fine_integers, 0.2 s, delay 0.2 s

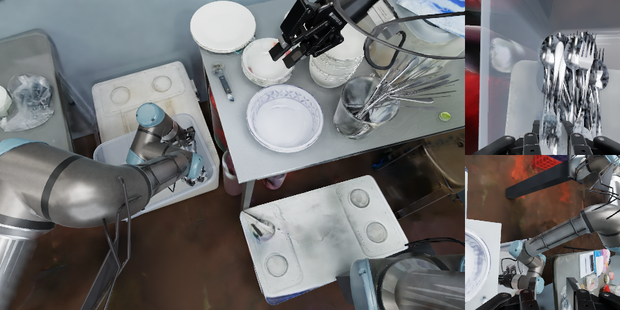R 470 -211 334, 0 71 -70, 0 70 71, 40. L 673 8 -298, 7 -23 -97, -12 96 -24, 29. Camera 148 -4 756, 37 -13 -92, -32 -95 0
46961,-21121,33396,-70,28997,12077,4030,67254,778,-29758,-1970,30596,-3658,2890

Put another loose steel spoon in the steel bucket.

46966,-21129,33401,-70,28988,12085,4045,64791,2763,-32280,-1082,31317,-2433,2837
